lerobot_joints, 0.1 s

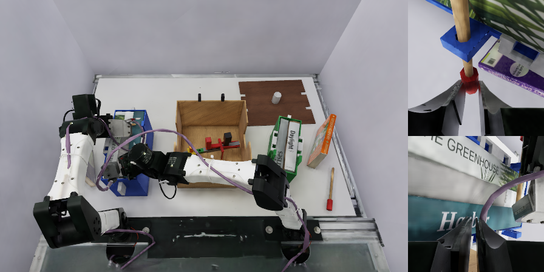R joints 75 120 103 -12 13 -54, 221 252 194, 44 76 -48, 63 12 76, 4. L joints 9 73 64 -45 -6 96, 325 413 200, 57 20 -80, -81 -3 -58, 19. Camera -162 15 944, 51 -1 -86, -1 -100 0
{"right_j1.pos": 75.1, "right_j2.pos": 119.9, "right_j3.pos": 102.9, "right_j4.pos": -12.4, "right_j5.pos": 12.7, "right_j6.pos": -53.5, "right_grip.pos": 5, "left_j1.pos": 9.0, "left_j2.pos": 72.6, "left_j3.pos": 64.1, "left_j4.pos": -44.9, "left_j5.pos": -5.9, "left_j6.pos": 95.9, "left_grip.pos": 22}

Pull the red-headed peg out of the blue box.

{"right_j1.pos": 75.1, "right_j2.pos": 120.6, "right_j3.pos": 101.5, "right_j4.pos": -15.3, "right_j5.pos": 12.6, "right_j6.pos": -53.0, "right_grip.pos": 5, "left_j1.pos": 11.3, "left_j2.pos": 71.7, "left_j3.pos": 62.2, "left_j4.pos": -41.5, "left_j5.pos": -3.0, "left_j6.pos": 97.9, "left_grip.pos": 0}
